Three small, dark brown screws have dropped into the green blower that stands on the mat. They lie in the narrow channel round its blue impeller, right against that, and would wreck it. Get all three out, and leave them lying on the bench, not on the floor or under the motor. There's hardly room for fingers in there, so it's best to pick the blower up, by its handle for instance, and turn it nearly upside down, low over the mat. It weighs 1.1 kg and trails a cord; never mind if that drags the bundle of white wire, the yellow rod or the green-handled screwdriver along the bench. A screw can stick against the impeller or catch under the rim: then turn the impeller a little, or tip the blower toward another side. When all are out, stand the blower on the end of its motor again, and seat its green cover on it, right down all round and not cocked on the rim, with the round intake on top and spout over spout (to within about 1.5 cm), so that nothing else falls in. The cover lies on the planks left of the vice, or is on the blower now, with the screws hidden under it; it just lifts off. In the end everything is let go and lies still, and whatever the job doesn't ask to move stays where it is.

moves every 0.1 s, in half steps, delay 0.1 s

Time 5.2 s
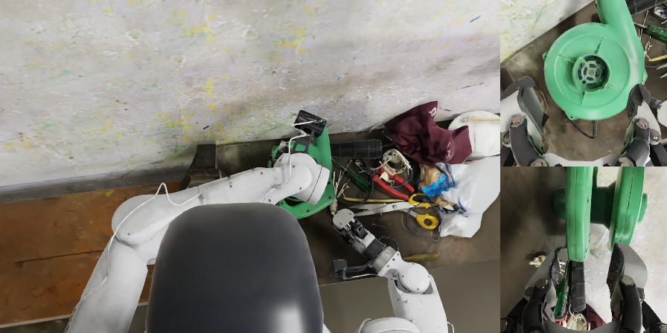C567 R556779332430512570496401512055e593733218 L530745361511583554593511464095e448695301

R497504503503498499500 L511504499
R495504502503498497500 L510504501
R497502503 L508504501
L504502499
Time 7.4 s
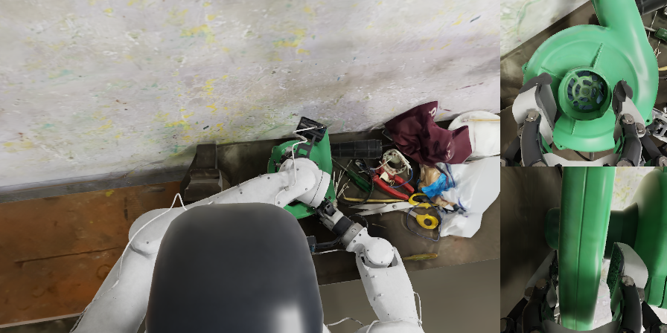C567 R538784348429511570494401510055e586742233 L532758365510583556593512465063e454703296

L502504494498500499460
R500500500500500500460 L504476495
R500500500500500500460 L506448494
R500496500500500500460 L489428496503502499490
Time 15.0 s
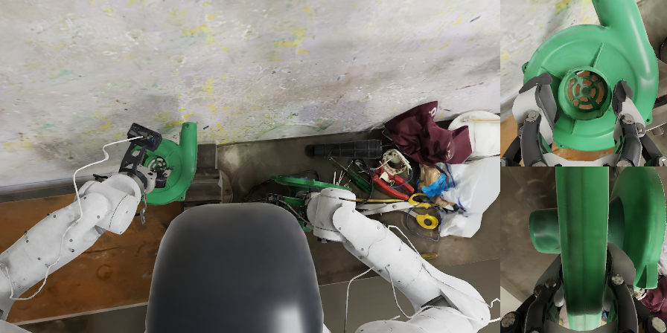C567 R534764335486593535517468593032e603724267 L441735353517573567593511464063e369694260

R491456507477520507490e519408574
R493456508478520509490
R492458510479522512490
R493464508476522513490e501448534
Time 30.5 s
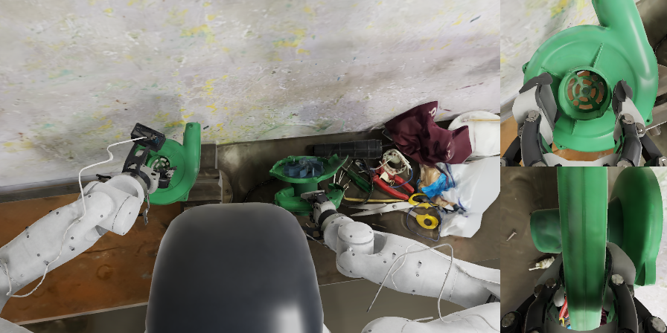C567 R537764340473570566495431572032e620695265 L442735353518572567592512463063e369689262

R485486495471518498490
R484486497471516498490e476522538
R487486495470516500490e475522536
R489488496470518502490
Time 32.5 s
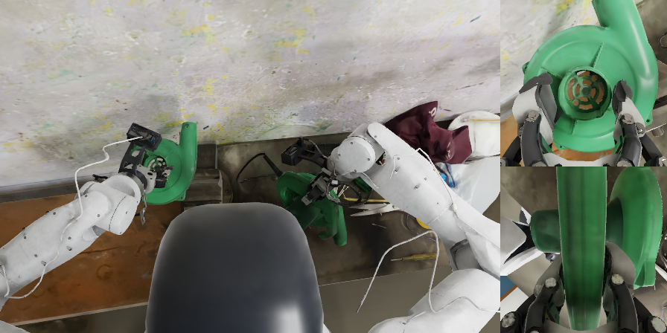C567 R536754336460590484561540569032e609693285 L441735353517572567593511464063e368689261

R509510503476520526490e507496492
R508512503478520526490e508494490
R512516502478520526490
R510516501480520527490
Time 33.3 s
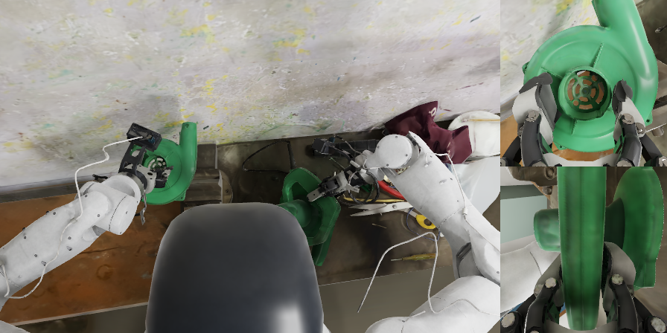C567 R539759337425563479556577531032e611697281 L441735353517572567593511464063e368689261

R501512498491512520490
R499508497493510519490
R496506499496510518490
R498508499496510518490
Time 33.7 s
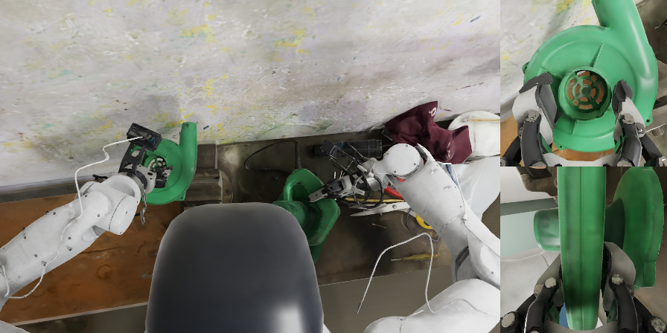C567 R539762337416552482548585520032e612700279 L441735353517572567593511464063e368689261

R498506499496508518490e500502500
R496506499497508516490e497502501
R496502499499502510490
R496496499502500507490
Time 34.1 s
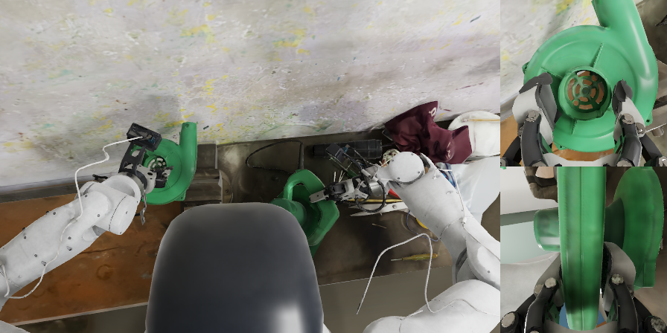C567 R539764337411544486543589514032e612701278 L441735353517572567593511464063e368689261

R494496498
R493494495
R493494495
R495496496
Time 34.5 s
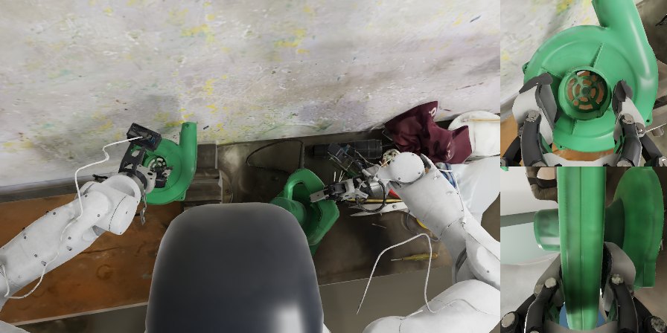C567 R539764337411544487542590514032e612701278 L441735353517572567593511464063e368689261

R497498497
hold
hold
hold
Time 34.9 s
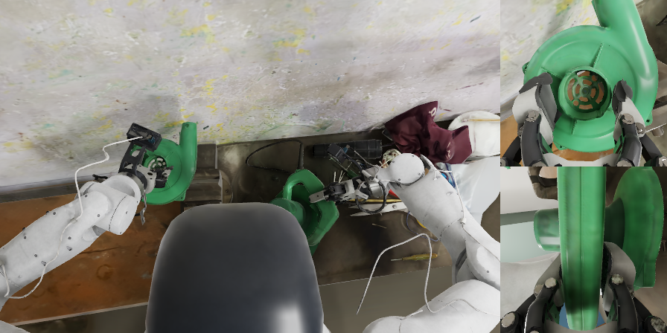C567 R539764337410542487540590515032e612701278 L441735353517572567593511464063e368689261

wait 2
R505504493507506511490
R511508487514512520490
R518512479516514522490
R518508479515516524490
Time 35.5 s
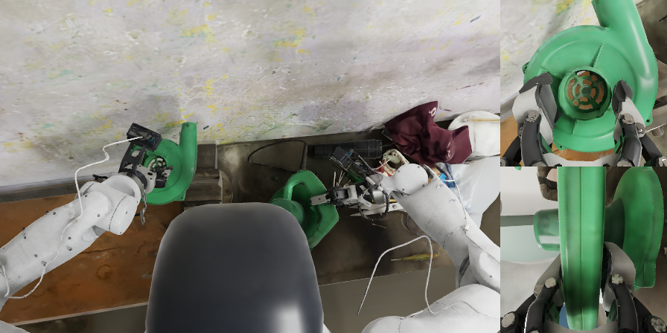C567 R540765335406534494532593520032e613702274 L441735353517572567593511464063e368689261

R515500480517516525490
R517498481517516525490
R517500481517514525490
R517504482517516525490
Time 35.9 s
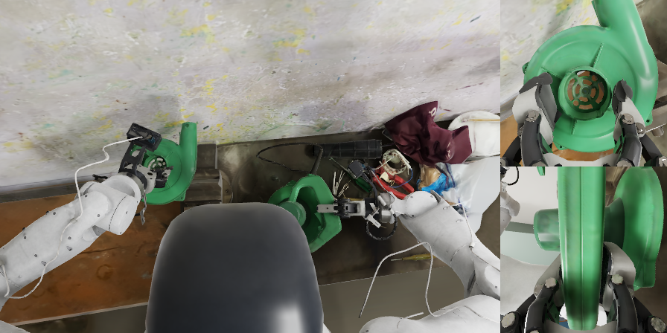C567 R542765331402516507517594529032e616704268 L441735353517572567593511464063e368689261

R516506484514516522490e493556447
R513506488512512519490
R510504489511512518490
R510504495507510511490
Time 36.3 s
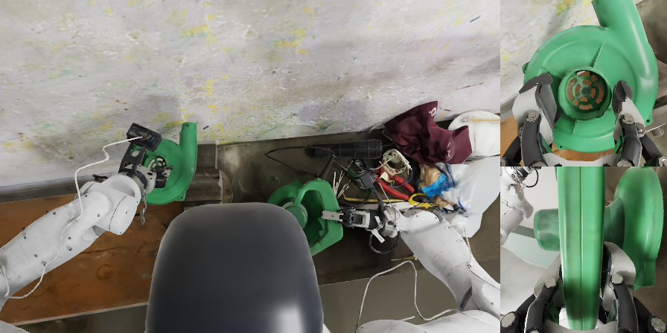C567 R545765328401501515507593537032e614713259 L441735353517572567593511464063e368689261

R508504496506508508490
R506502496507506509490e472548465
R506502496508508513490
R508502496506510513490
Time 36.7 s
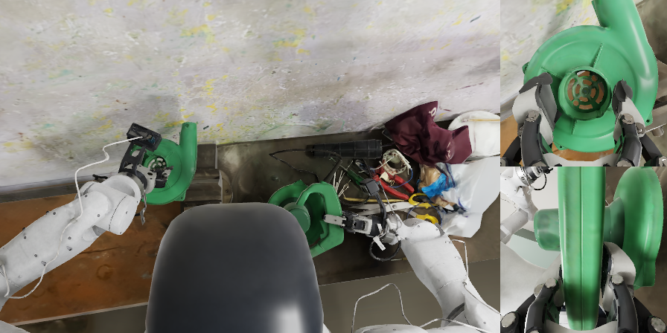C567 R546766326402494519502591541032e610723252 L441735353517572567593511464063e368689261

R507502498507510511490
R504500499504506508490
hold
R501498504
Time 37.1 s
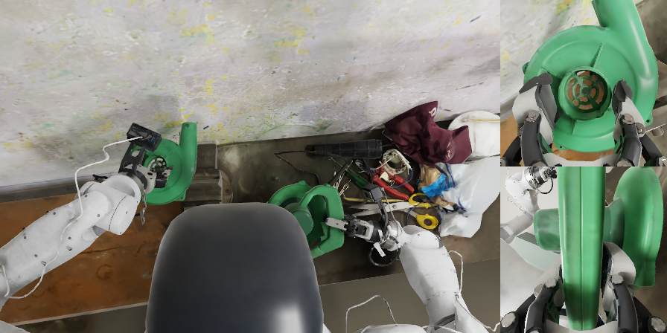C567 R547767325403488522499590544032e604729247 L441735353517572567593511464063e368689261

R501498504
R501496504
R501496504
R499498504
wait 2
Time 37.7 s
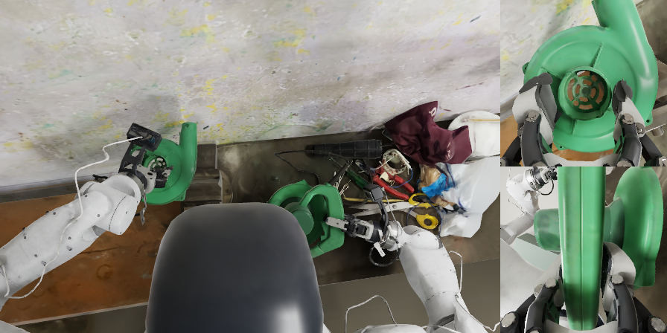C567 R547767326404487523499590544032e604729247 L441735353517572567593511464063e368689261

hold
hold
R502500505486500504490
R504502512471500509490
R506502513466498512490
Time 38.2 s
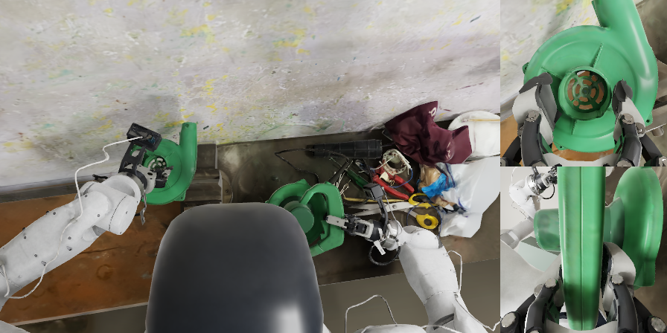C567 R547766327404486525496593538032e604729248 L441735353517572567593511464063e368689261

R505504510467498510490
R502500511469498510490
R502496511466498512490
R504494512466498512490
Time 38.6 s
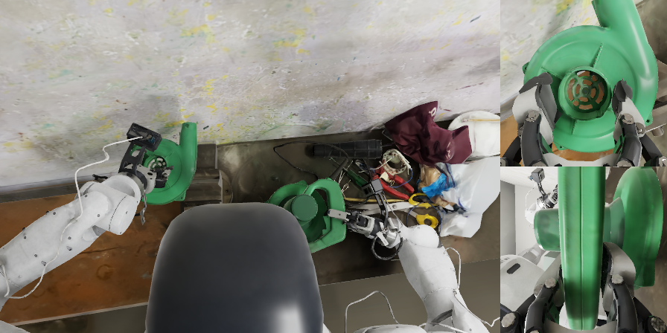C567 R548766330405485528488598514032e604729249 L441735353517572567593511464063e368689261

R505494510467496510490
R506494508467496510490
R506492508468498512490
R504488508468498512490
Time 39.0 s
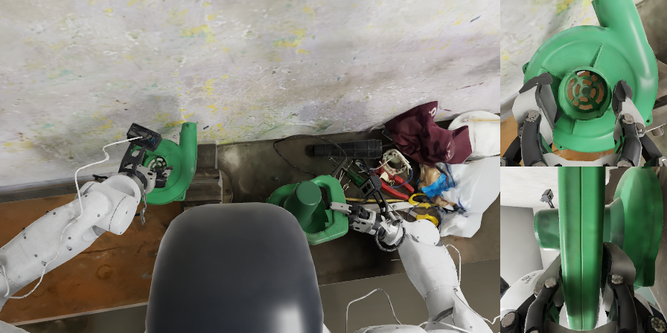C567 R549765333407484532480597489032e605728251 L441735353517572567593511464063e368689261

R502484507468496512490e515482505
R504482508466494512490e520480505
R502480505467494510490
R500484500483496505490
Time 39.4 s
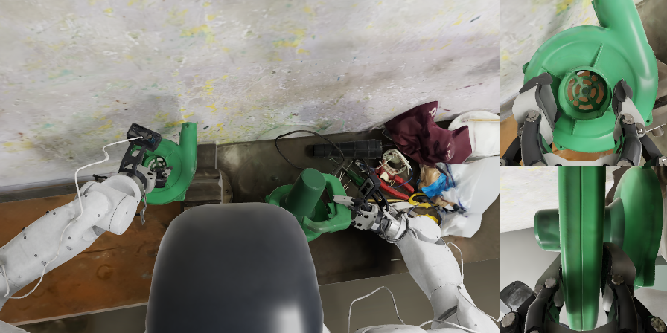C567 R550762336408484536471589465032e607726251 L441735353517572567593511464063e368689261

R498492493
R498500489
R499500489
R499500489
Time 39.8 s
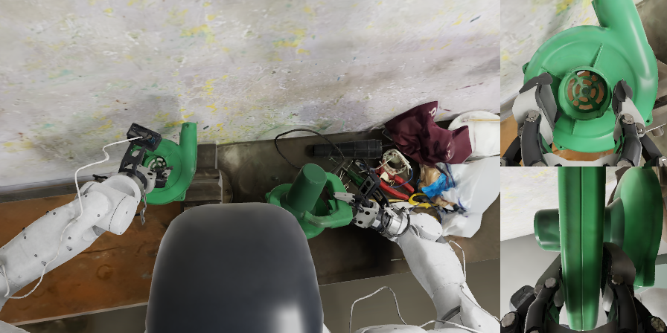C567 R550760337408485536470587461032e608725251 L441735353517572567593511464063e368689261

R498500489
R498500493
R499500496
hold
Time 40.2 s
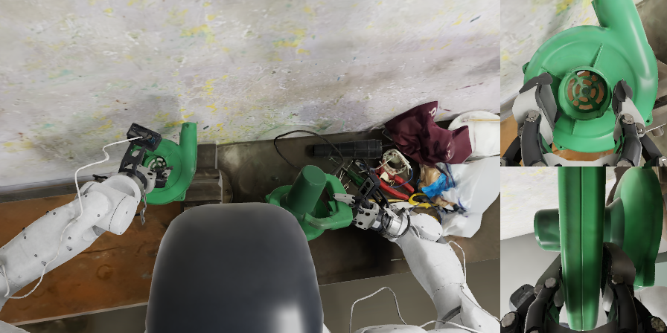C567 R550760336408485535471587461032e608725251 L441735353517572567593511464063e368689261

hold
hold
hold
R494498500508490490490
R488494498515480480490
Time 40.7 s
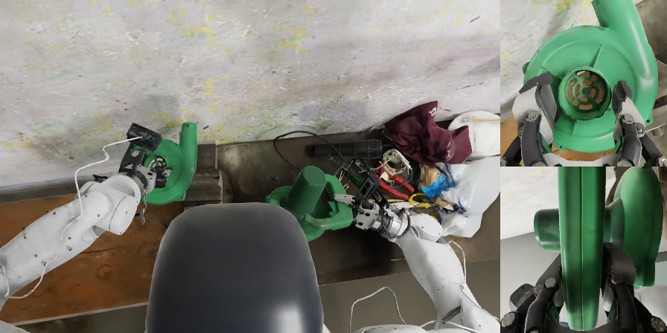C567 R550761335407486533472588461032e608724252 L441735353517572567593511464063e368689261

R487486502521478476490
R489484507522480474490
R488486504522478474490
R486486504521476476490
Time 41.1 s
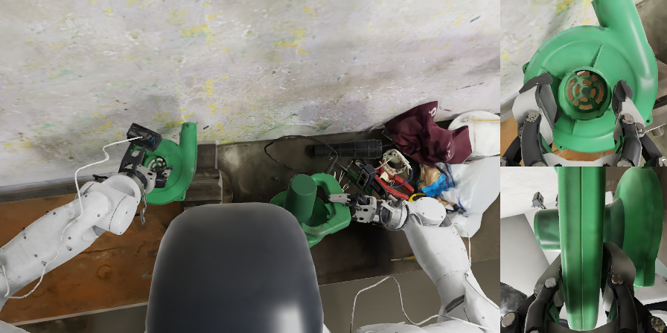C567 R548760334402500517495595470032e609721257 L441735353517572567593511464063e368689261

R485486506521478476490
R487484508521478476490
R489486507521480477490e508470530
R489486507517482481490e510470527
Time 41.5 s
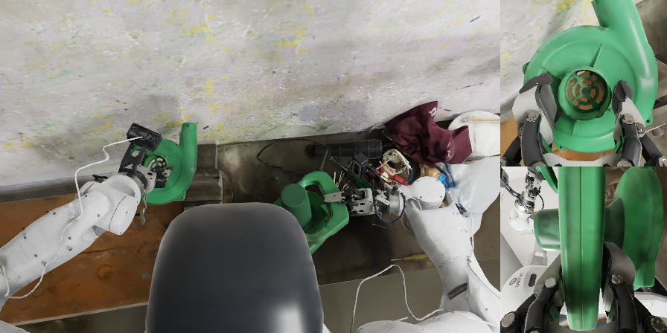C567 R545759334401516501516598485032e610718262 L441735353517572567593511464063e368689261

R492490506514486484490
R494492506509494493490
R498494506
R500498506
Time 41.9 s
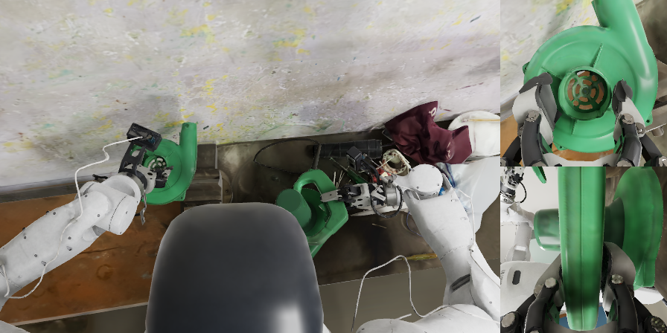C567 R544758334403525495526596494032e611714266 L441735353517572567593511464063e368689261

R498500506
R498500506
R498498506
R499498504
hold
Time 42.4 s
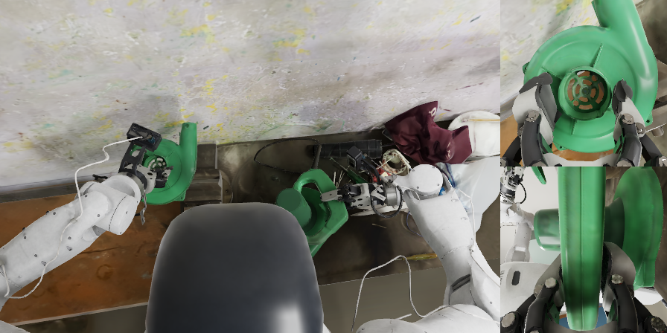C567 R544758335403526495526596494032e611714266 L441735353517572567593511464063e368689261

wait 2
R496496501508490490490
R489496501516482478490
R485492499520476473490
R485490499520476473490
R489492501520476473490
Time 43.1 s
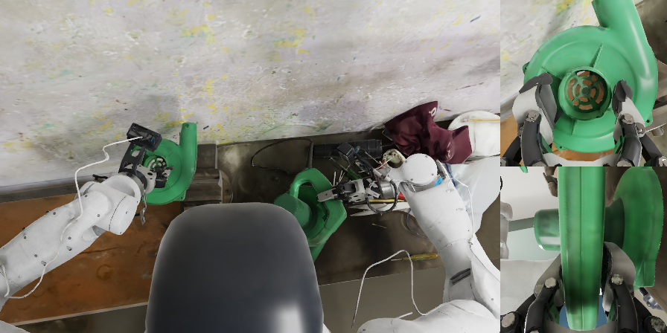C567 R543757335409540487540591508032e611712269 L441735353517572567593511464063e368689261

R487492500519476475490e503468528
R487492500519476475490e503464528
R491492501521478471490
R492492504521478471490
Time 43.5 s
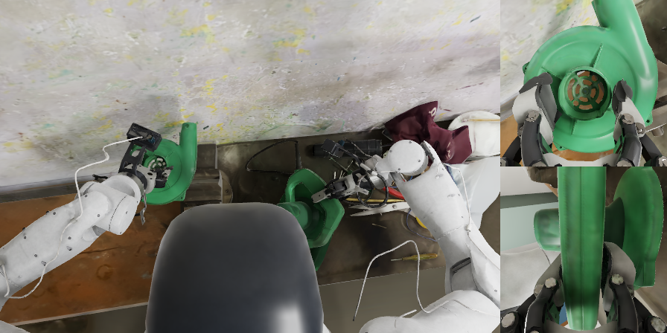C567 R540756335421558479552581528032e611707275 L441735353517572567593511464063e368689261

R489492501520476473490
R487494502520476473490
R487494502522478474490e497468528
R487494502522478474490e499462527
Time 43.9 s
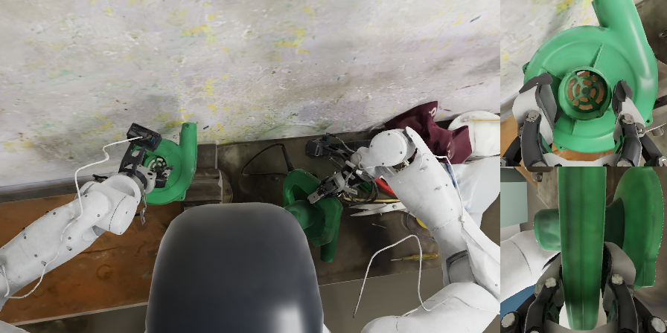C567 R538755335438575477560564548032e610704279 L441735353517572567593511464063e368689261

R493494502522478474490
R495494502524478474490
R490494499525476477490
R492498497525476477490e499466515
